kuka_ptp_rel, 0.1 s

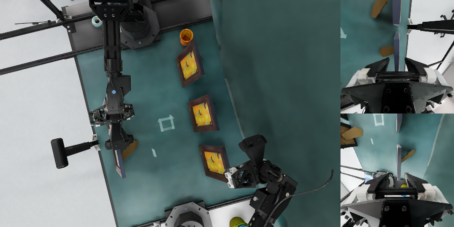R joints -47 2 2 13 99 -47, 210 -218 229, -33 1 -94, 94 0 -33, 52. L joints -16 10 5 -21 71 -8, -182 83 164, -35 1 -94, -94 2 35, 51. Camera 36 2 940, 1 4 -100, 97 -26 0

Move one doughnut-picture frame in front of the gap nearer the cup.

R: PTP_REL {A1 0.03, A2 -0.04, A3 0.01, A4 0.01, A5 0.05, A6 0.06}
R: GRIP(52.0)
L: GRIP(52.4)
